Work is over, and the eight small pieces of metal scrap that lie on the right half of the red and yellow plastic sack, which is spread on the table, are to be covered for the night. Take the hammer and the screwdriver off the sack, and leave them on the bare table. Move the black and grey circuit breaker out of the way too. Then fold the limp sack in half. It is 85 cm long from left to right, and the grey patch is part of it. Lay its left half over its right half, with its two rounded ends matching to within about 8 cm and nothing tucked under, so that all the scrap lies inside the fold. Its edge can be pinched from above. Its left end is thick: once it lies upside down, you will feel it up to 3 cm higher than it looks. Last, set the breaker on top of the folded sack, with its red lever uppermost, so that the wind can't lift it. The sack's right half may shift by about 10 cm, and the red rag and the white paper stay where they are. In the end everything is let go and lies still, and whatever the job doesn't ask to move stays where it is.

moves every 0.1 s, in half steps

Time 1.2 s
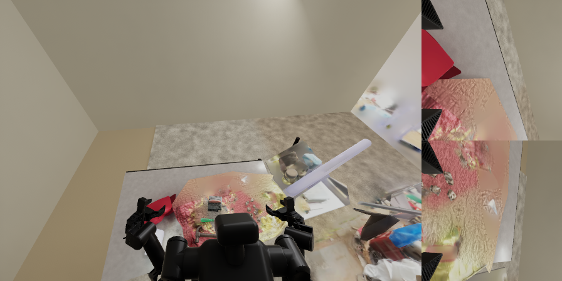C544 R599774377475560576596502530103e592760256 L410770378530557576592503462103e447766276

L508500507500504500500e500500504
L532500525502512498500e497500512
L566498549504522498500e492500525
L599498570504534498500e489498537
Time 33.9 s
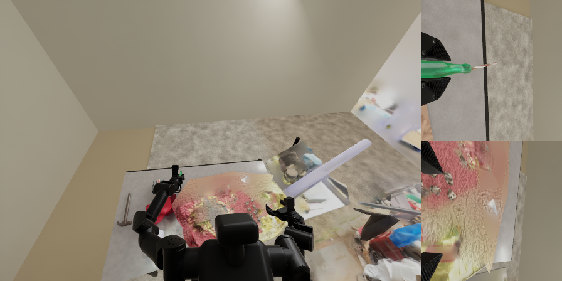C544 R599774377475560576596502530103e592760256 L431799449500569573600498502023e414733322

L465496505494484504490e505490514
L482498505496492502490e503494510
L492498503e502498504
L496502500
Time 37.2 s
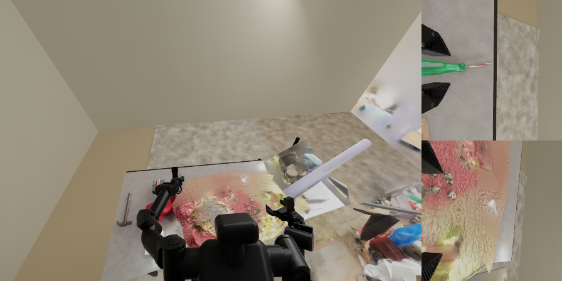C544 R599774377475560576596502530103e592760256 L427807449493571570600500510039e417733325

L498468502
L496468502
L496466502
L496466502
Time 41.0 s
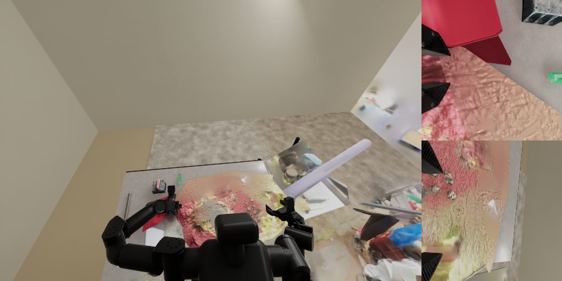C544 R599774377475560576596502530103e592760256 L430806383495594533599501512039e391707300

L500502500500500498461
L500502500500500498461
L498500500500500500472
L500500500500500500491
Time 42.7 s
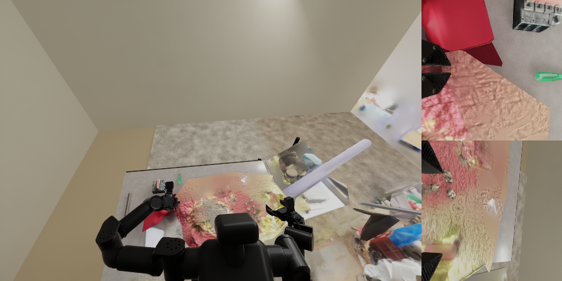C544 R599774377475560576596502530103e592760256 L430794383496594533599500512009e389702297

L498468502
L498468502502498500492
L500468502
L498466504
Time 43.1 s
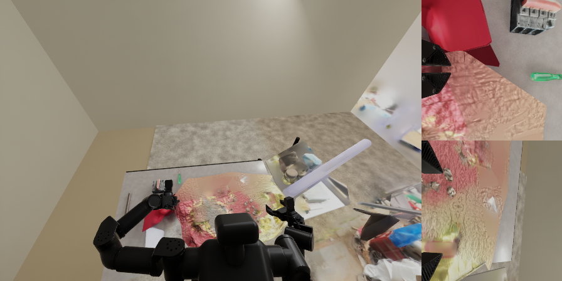C544 R599774377475560576596502530103e592760256 L430787383496594533599500513009e389700296

L498472504
L500474504
L504472502
L506468504
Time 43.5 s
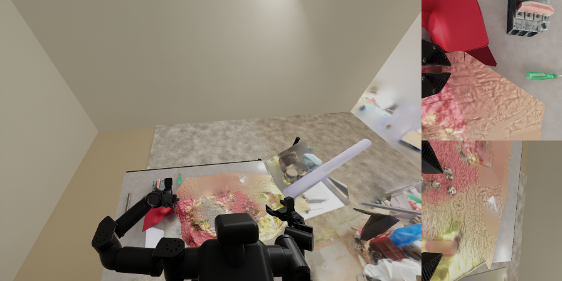C544 R599774377475560576596502530103e592760256 L431782383496594533599500513009e389699296

L506468504
L508468505
L508468505
L508468505
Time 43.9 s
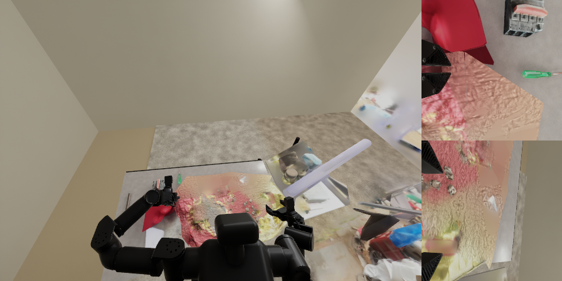C544 R599774377475560576596502530103e592760256 L432776383495594533599500514009e389698296

L506476504
L512480505
L518478505500498500492
L522474506
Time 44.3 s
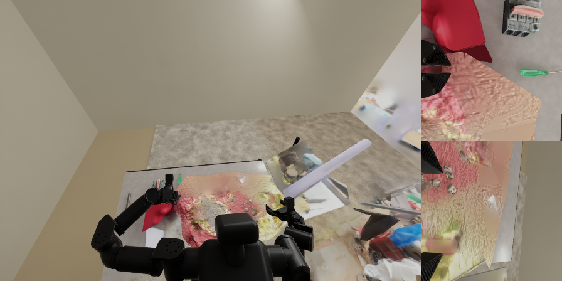C544 R599774377475560576596502530103e592760256 L434772384495594533599500514009e389698297

L521474508
L521474508
L523474508
L523474508
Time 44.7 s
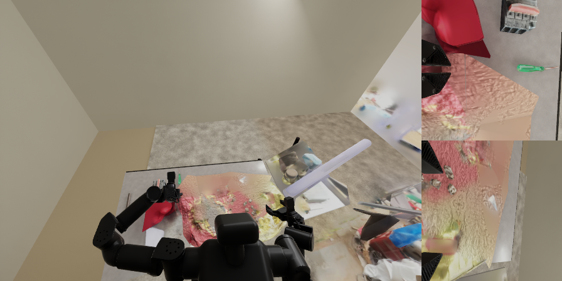C544 R599774377475560576596502530103e592760256 L438767385495594533599500515009e390699300

L518480505
L518480505
L522478506
L526476506
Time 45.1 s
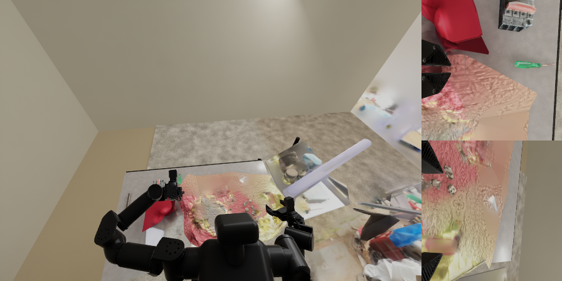C544 R599774377475560576596502530103e592760256 L441764386495594533599500515009e390699302

L524476506502500500492
L524476506
L526476506
L524474506
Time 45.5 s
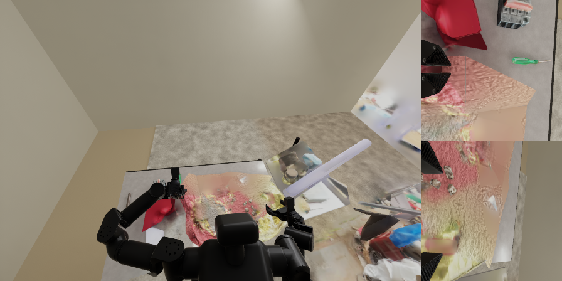C544 R599774377475560576596502530103e592760256 L445759386494594533599501516009e391700305

L520480506
L512488503
L506496500e500490502
Le500490502
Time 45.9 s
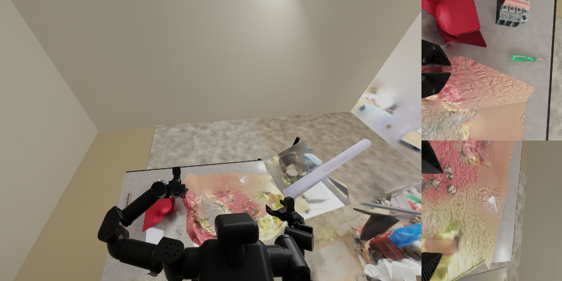C544 R599774377475560576596502530103e592760256 L447758387494594533599501515009e392699307

L500496502
L502496502
hold
hold
hold
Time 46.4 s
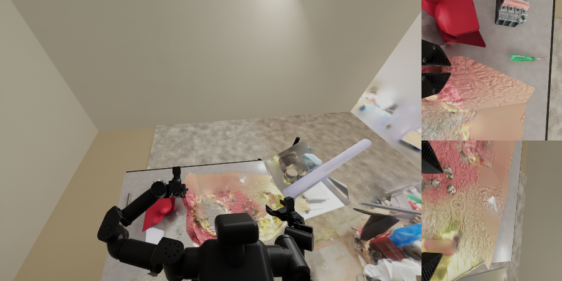C544 R599774377475560576596502530103e592760256 L447757387494594534599500515009e392699308

L512500503498498498492e503502508
L545500513496500494492e514504533
L588500525497502490492e529504564
L628498532495504488492e547500592
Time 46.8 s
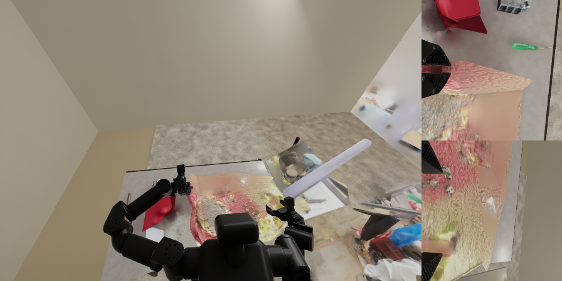C544 R599774377475560576596502530103e592760256 L459758390500595531598495517009e396699316

L650494529493506491492e568486611
L657490524492506499492e587468621
L649488519493504510492e603448618
L627488514497502518492e614432605
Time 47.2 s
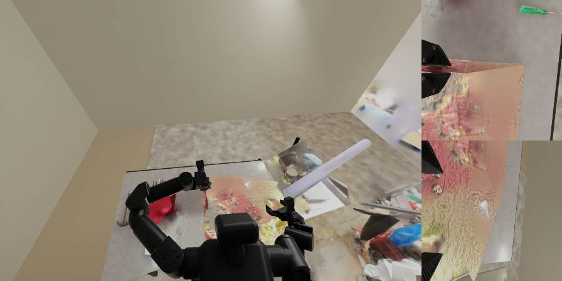C544 R599774377475560576596502530103e592760256 L488757395499597525599497517009e413692337

L601488512502500524492e618422583
L569488513506498529492e614418561
L543486515510496531492e603424542
L521484518512494525492e580440524
